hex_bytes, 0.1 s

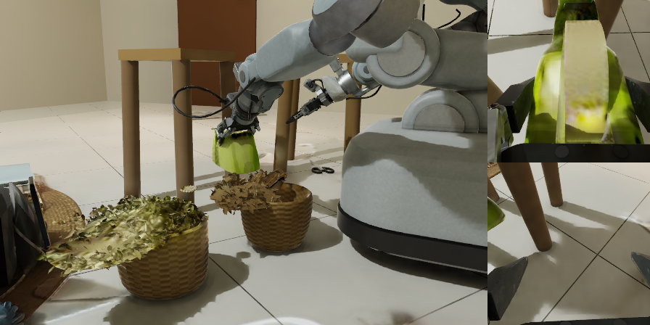R 154 174 1353, -77 58 26, 31 -1 95, 101. L -30 204 1126, -24 65 72, 91 -11 40, 79. Camera 401, 0 23 97, 100 0 0

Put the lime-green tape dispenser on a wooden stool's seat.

8008008008008008000008C187D71E6F67C889CA03
